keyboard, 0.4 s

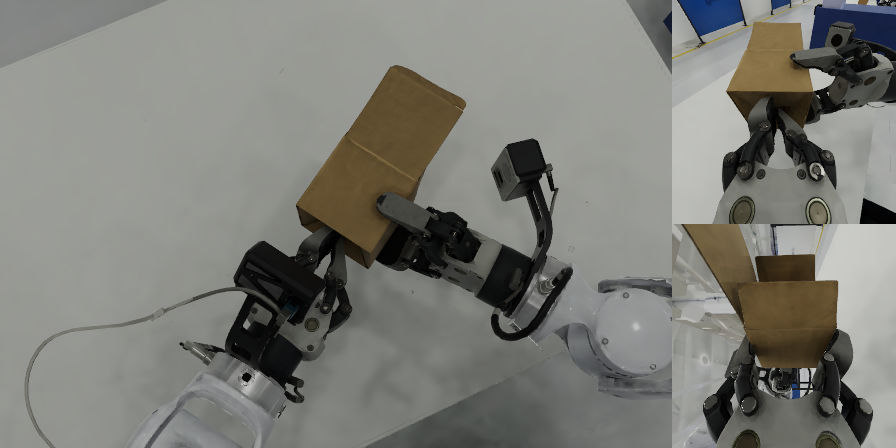R 44 738 194, -88 1 47, 0 100 -1, 91. L 0 740 173, 55 15 83, 83 0 -55, 0. Camera 908, 0 97 25, 100 0 0

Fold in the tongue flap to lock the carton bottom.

R> x10 L> a16 f4 s22 i4 l2
